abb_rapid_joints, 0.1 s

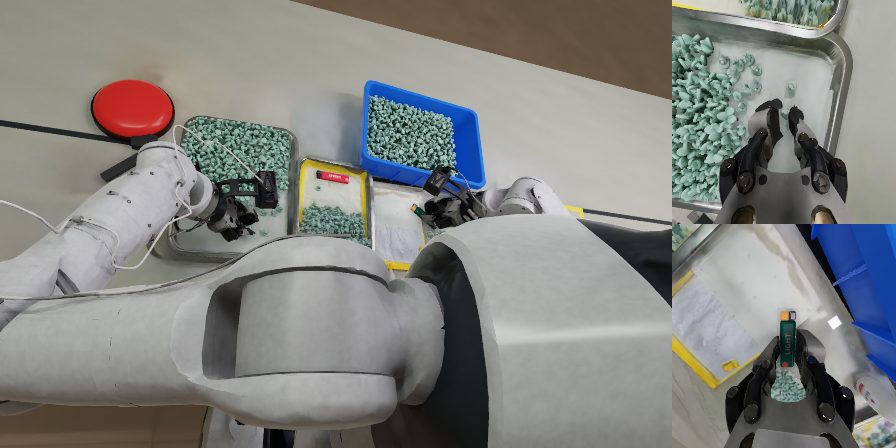R joints -73 -56 65 -98 -57 -28 62, 407 -165 18, 30 41 -86, 81 -58 0, 20. L joints 79 -31 -58 -92 73 -53 -7, 317 266 22, 11 -61 -79, -98 -17 0, 9. Camera -63 317 802, 45 -27 -85, -2 -96 29
T_ROB_R: MoveAbsJ [-73.3,-55.9,64.6,-97.9,-56.9,-27.9,61.6], vmax, fine, tool0;
T_ROB_R: g_MoveTo 20.4;
T_ROB_L: MoveAbsJ [79.1,-31.5,-57.9,-91.9,73.1,-52.8,-7.1], vmax, fine, tool0;
T_ROB_L: g_MoveTo 8.8;

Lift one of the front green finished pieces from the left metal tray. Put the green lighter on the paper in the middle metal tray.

T_ROB_R: g_MoveTo 13.5;
T_ROB_L: MoveAbsJ [79.3,-31.3,-58.0,-92.2,72.9,-52.8,-7.1], vmax, fine, tool0;
T_ROB_L: g_MoveTo 1.6;
